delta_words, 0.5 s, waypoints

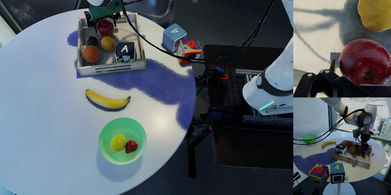R -182 636 681, 0 100 1, -91 0 -41, 88. Camera 676, 1 89 45, 100 -1 0

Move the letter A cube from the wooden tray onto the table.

R right 17 up 54 near 27 tipnear 1 cw 5 open 1
